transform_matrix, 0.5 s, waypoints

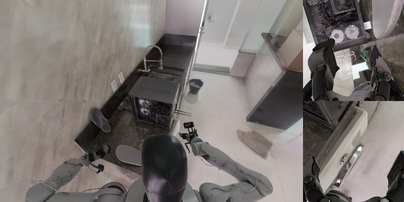R 461 -249 177, 82 11 -56, 13 -99 0, 120. L 354 358 156, 49 -85 -20, 3 25 -97, 55. Camera -79 19 1103, 70 0 -71, -4 -100 -4
right matrix: 0.552 0.127 0.824 0.461 0.067 -0.992 0.108 -0.249 0.831 -0.005 -0.556 0.177; gripper: 0.120
left matrix: -0.870 0.031 0.492 0.354 -0.469 0.252 -0.846 0.358 -0.150 -0.967 -0.205 0.156; gripper: 0.055

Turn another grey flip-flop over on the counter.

right matrix: 0.551 0.126 0.825 0.461 0.067 -0.992 0.107 -0.249 0.832 -0.004 -0.555 0.177; gripper: 0.121
left matrix: -0.894 0.083 0.439 0.341 -0.410 0.237 -0.881 0.357 -0.178 -0.968 -0.178 0.153; gripper: 0.052
